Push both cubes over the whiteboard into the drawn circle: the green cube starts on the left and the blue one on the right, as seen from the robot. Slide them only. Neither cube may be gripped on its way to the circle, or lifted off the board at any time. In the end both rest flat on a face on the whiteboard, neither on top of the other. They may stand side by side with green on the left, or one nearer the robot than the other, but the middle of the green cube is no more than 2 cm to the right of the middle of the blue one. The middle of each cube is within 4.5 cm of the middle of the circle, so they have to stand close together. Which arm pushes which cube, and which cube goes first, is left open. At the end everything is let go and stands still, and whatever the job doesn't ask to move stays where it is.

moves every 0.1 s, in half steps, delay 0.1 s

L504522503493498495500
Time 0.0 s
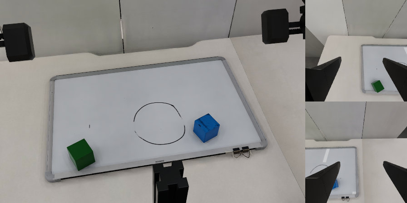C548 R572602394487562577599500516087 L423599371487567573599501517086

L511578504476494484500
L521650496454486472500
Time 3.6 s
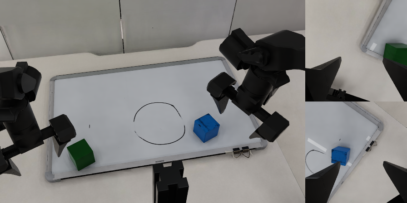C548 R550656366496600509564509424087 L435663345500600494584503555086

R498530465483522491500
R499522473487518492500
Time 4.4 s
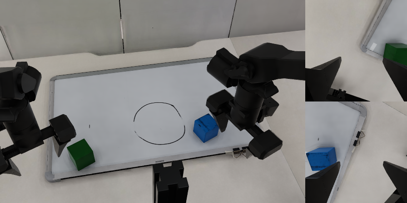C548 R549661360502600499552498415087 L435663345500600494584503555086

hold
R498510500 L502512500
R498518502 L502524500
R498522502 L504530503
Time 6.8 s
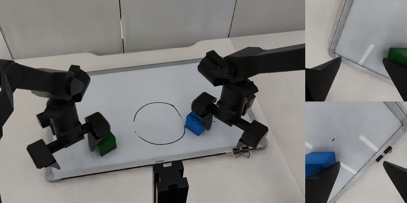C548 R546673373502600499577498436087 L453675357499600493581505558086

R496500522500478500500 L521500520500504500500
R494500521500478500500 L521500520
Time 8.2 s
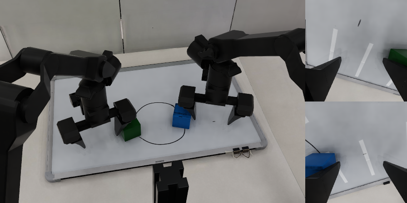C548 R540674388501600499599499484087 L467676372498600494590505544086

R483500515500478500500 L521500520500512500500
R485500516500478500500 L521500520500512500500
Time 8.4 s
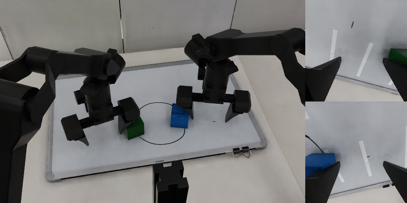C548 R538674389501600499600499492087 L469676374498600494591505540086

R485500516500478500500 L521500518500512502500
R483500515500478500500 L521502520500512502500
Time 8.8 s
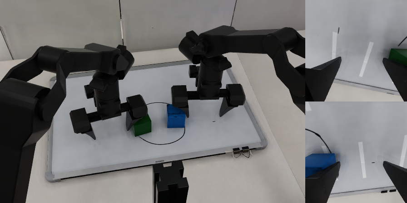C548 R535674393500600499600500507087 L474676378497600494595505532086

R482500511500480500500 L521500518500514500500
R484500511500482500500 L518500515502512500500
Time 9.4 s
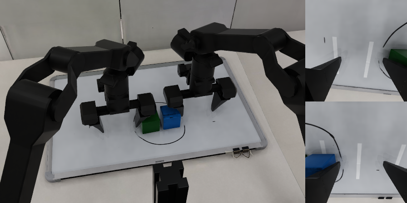C548 R531674395500600499598500522087 L478676381497600495598504521086

R514476502 L484474497
R534444504 L469444491
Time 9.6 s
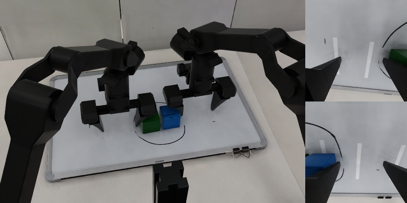C548 R532672395500600498597500522087 L477674382497600496598504520086

R546420502 L456422486
R560412496 L443416480
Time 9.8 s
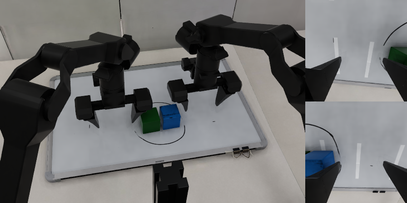C548 R536664396500600499597501522087 L473666380497600496598504521086

R567418489 L435418476
R557436490 L445436478
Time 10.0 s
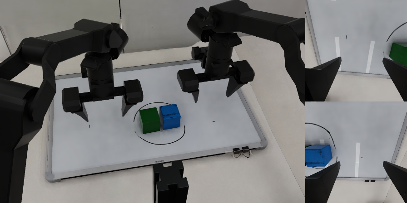C548 R543656395500600498597501522087 L466658378497600496598504521086

R546452492 L459450481
R523476494 L480476488
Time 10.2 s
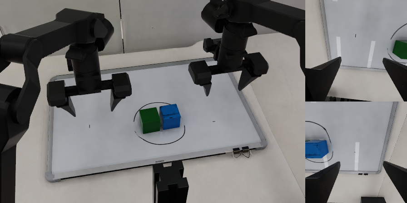C548 R548651394500600498597501522087 L462652377497600496598504521086

R507492497 L494492497
R498502500
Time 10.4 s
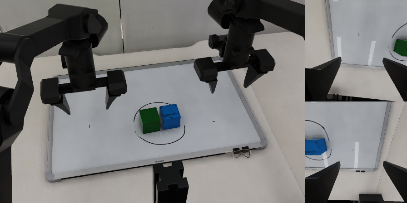C548 R549650394500600498597501523087 L461651376497600495598504520086

hold
hold
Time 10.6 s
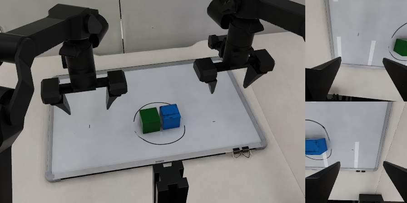C548 R549650394499600498597501523087 L461651376497600496598504520086

hold
hold
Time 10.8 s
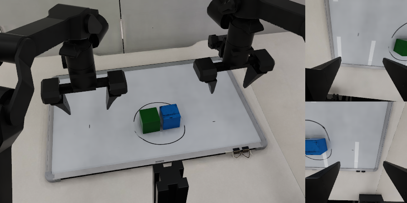C548 R549650394499600498597501523087 L461651376497600495598504520086

hold
hold
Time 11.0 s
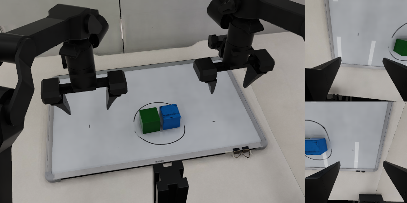C548 R549650394500600498597501523087 L461651376497600495598504520086

hold
hold
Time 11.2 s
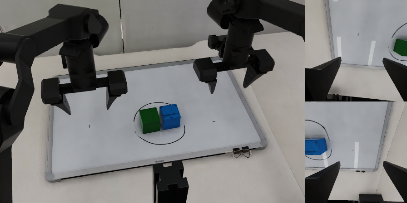C548 R549650394500600498597501523087 L461651376497600495598504520086

hold
hold
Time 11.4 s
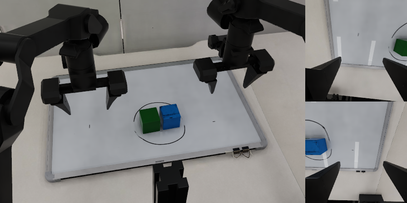C548 R549650394500600498597501523087 L461651376497600495598504520086

hold
hold
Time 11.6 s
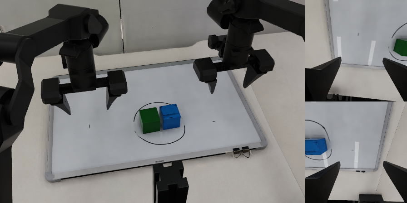C548 R549650394500600498597501523087 L461651376497600495598504520086

done
